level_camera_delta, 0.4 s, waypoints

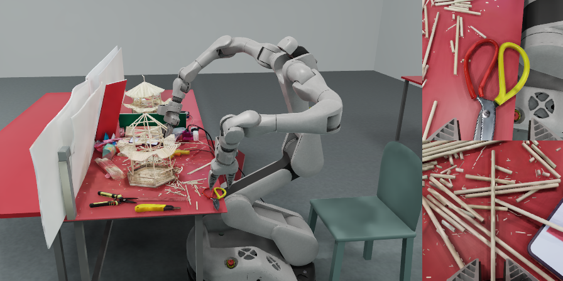R -269 785 2126, -31 92 -22, -58 0 82, 21. L 34 730 1463, -11 89 45, 97 0 24, 64. Camera 822, 0 34 94, 100 0 0

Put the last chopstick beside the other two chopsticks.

R496515498500500500502 L500500500500500500502
